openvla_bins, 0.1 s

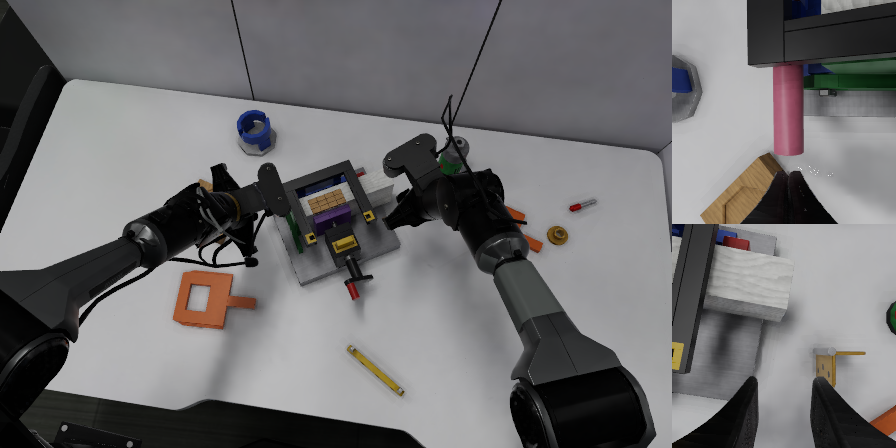R 123 -38 813, -15 -3 99, 86 -50 12, 27. L -146 -27 852, 11 -7 99, 34 94 3, 0. Camera 870, 0 -38 -92

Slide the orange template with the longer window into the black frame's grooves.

139 128 131 125 130 121 66 127 129 122 129 129 128 0
